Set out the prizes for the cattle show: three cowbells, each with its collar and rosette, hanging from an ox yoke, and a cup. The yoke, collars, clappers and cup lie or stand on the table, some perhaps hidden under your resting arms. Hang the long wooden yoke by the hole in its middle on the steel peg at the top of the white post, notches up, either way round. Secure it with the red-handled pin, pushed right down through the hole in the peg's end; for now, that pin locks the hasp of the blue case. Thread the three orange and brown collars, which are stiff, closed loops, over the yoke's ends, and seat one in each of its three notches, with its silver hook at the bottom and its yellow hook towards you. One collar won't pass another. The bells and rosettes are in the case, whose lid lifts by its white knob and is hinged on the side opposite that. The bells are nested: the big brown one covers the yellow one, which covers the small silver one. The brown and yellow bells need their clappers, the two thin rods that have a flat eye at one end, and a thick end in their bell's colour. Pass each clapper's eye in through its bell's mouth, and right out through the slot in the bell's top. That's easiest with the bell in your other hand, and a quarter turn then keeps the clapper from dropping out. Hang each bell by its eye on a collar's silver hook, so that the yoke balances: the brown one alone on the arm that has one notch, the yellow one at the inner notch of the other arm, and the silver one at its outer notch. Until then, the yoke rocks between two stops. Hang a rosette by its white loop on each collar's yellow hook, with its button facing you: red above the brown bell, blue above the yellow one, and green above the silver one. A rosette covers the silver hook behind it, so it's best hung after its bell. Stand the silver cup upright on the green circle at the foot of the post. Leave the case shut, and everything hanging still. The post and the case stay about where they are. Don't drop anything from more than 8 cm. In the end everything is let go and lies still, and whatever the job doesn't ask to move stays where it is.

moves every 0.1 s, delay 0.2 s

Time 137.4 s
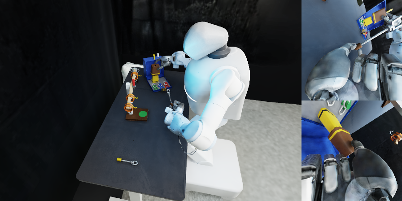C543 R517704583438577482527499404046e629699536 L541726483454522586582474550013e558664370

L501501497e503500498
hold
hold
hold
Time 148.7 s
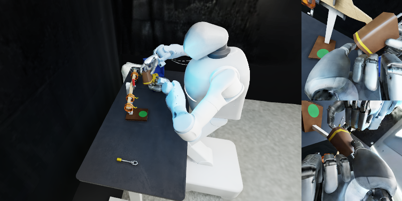C543 R496672511494551414594474478046e594666590 L498688499405508532533516593013e545665384

L499499500500500500526
L500500500500500500526
L500500500500500500518
hold
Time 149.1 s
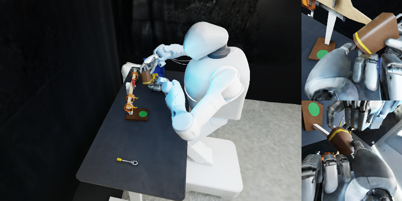C543 R495672511492551415594474476046e594665590 L498688499405507531532516594031e544665385

hold
hold
hold
hold
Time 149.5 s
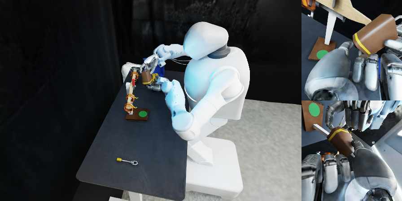C543 R495672511492551415594474476046e594666590 L498688499405507531532516593033e544665385

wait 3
R502471492496499504490e497501499
R514410477489498513490e492503497
R534375470485497519490e489504495
R537406479489497515490e491503496
R517464493496499506490e496501498
R502494499
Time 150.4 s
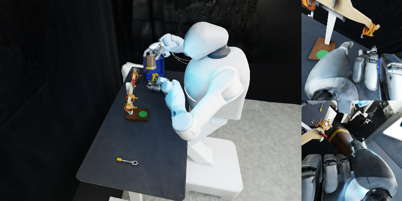C543 R506632501487534407598491483046e591667589 L498688499405507531532516593033e544665385

hold
hold
hold
hold
